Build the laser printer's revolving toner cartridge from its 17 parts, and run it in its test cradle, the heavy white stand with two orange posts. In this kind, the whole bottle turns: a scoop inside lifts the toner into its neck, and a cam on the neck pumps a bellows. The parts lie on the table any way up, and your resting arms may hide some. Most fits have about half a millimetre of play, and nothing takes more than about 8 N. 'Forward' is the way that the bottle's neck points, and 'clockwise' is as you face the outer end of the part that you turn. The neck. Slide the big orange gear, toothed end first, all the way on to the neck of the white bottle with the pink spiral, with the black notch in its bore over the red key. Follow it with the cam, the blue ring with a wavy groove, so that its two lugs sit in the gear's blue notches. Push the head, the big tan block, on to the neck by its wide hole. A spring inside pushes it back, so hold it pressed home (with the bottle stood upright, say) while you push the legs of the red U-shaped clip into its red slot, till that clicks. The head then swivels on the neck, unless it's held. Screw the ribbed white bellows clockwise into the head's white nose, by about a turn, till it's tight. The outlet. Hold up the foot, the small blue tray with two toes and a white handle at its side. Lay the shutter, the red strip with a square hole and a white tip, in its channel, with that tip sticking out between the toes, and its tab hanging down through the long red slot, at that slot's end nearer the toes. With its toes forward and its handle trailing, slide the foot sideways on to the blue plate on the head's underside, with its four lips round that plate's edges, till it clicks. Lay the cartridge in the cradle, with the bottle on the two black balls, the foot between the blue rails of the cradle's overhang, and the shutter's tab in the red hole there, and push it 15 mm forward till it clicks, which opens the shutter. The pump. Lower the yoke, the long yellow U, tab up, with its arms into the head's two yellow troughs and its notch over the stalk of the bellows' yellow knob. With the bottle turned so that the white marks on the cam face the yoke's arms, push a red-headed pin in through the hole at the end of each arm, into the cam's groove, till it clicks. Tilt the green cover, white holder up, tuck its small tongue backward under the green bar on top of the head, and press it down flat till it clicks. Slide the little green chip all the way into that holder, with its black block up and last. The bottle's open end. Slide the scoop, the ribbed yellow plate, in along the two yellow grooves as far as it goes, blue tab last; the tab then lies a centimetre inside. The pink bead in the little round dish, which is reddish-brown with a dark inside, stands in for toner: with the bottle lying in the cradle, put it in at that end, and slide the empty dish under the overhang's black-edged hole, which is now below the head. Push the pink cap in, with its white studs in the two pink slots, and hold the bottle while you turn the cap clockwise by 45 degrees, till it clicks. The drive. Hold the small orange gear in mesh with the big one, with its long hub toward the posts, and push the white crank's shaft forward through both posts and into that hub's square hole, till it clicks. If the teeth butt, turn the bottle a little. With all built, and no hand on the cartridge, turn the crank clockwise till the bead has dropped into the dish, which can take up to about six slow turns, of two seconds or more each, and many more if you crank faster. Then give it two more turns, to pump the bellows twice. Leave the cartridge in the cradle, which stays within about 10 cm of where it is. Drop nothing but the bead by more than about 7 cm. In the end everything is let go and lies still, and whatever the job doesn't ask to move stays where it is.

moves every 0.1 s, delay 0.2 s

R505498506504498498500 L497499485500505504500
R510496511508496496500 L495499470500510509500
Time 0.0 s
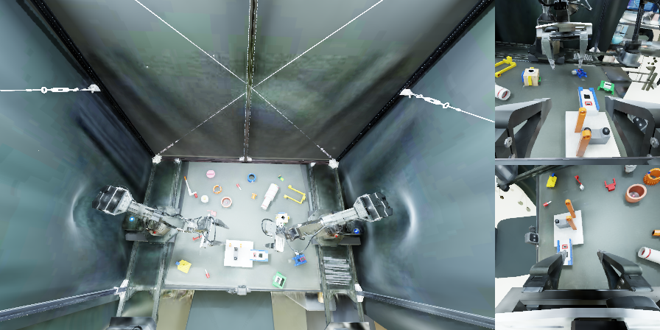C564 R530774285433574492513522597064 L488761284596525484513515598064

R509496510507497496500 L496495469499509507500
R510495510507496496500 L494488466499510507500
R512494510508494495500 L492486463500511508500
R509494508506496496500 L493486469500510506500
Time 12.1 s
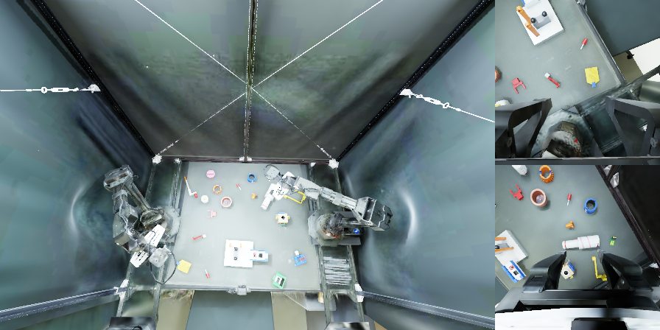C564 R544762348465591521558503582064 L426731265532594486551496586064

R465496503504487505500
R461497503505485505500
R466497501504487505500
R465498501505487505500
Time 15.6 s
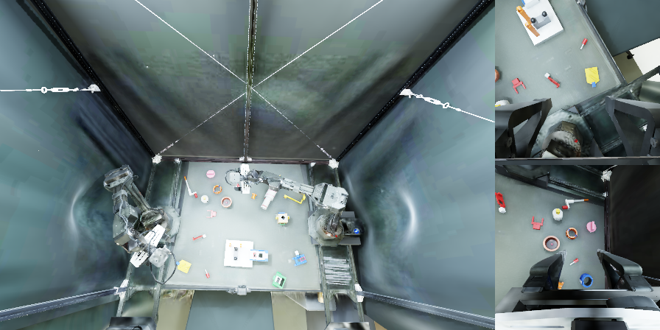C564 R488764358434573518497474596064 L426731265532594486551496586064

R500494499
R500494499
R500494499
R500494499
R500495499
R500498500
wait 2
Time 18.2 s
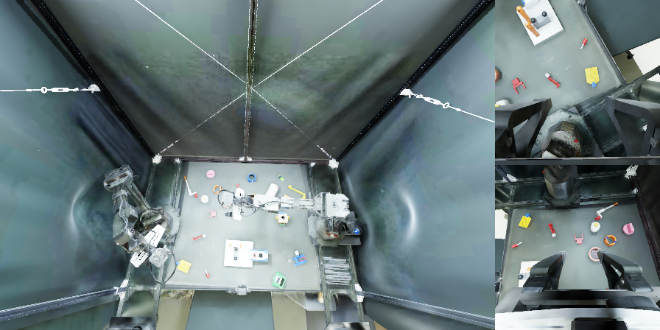C564 R480762320431572504510504599064 L426731265532594486551496586064

R503507472494502498500
R504506468494502498500
R505507467493503498500
R505508473495502498500
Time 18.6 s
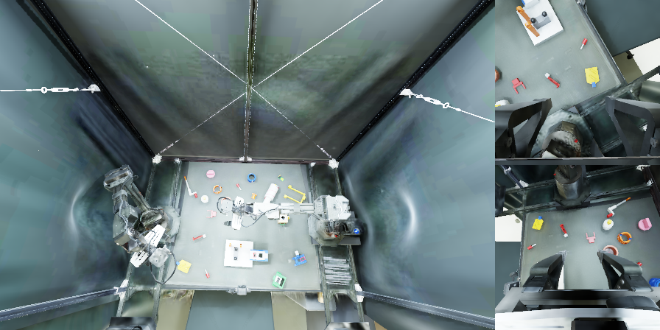C564 R479762309430572500513513598064 L426731265532594486551496586064

R506507470494502498500
R507507467493503498500
R507506473494502499500
R507506471495501499500
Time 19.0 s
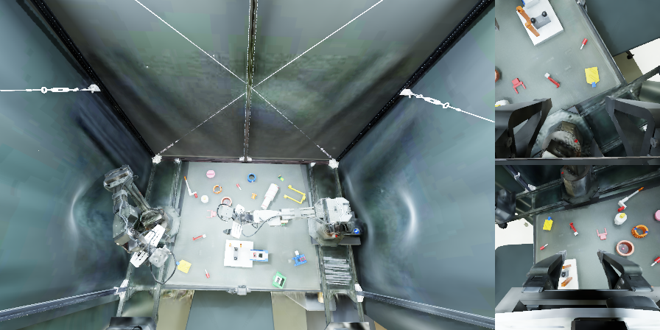C564 R480763298431572496517522596064 L426731265532594486551496586064

R507506474495502499500
R507507474495502498500
R507507482497501498500
R506507487498501498500
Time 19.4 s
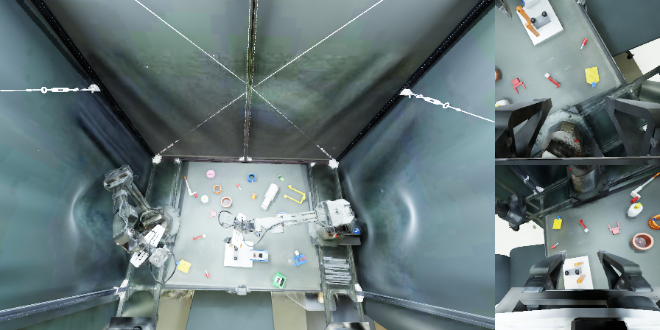C564 R481763287430571492520530593064 L426731265532594486551496586064

R506507489498501498500
R506507488
R506507489499500498500
R506507491
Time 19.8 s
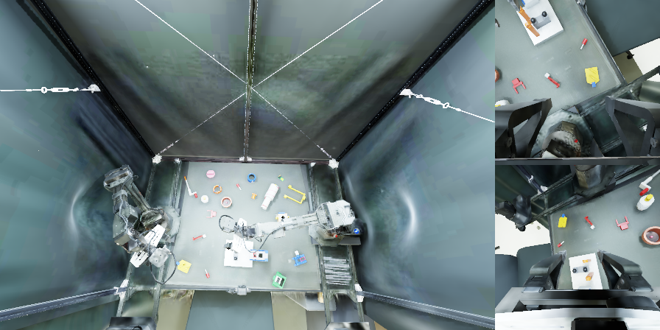C564 R482763282431571490522534591064 L426731265532594486551496586064

R506507493499501498500
R506507493
R505506493499500499500
R505507494
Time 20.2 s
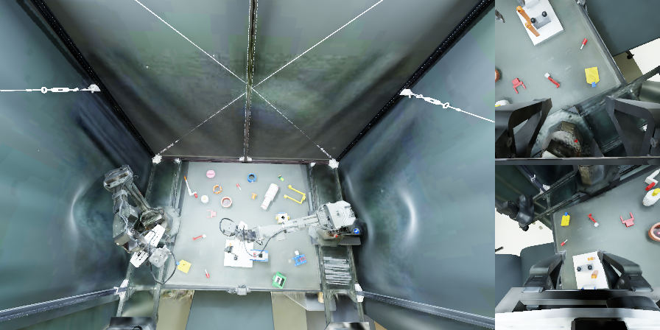C564 R483763278431571489523537590064 L426731265532594486551496586064

R504507497
R504507499
R504507501
R504507501
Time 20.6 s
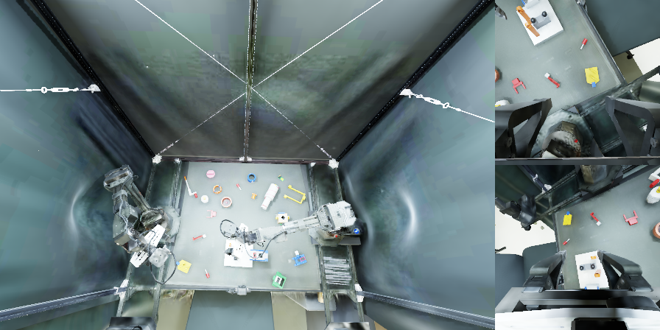C564 R483763276431571488523538590064 L426731265532594486551496586064

R503507502
R503507501
R503507501
R503507501
R503507501
R503507501
R502505501
R502504500
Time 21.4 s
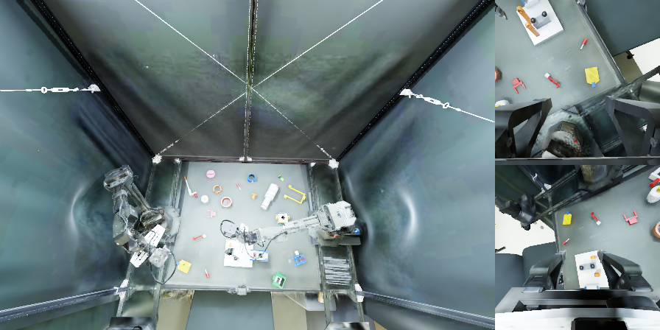C564 R484763276431571488523538590064 L426731265532594486551496586064

R501503501
R501502501
hold
hold
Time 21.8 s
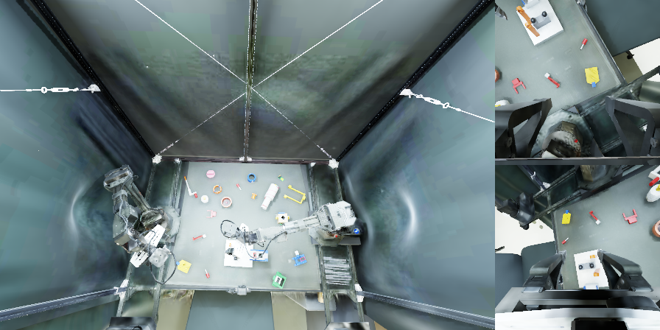C564 R484764276431572488523537590064 L426731265532594486551496586064

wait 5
R503501513506497497500
R506501526513494494500
R508502537516492492500
R507500544517492493500
R508498544515492493500
R509499542515492493500
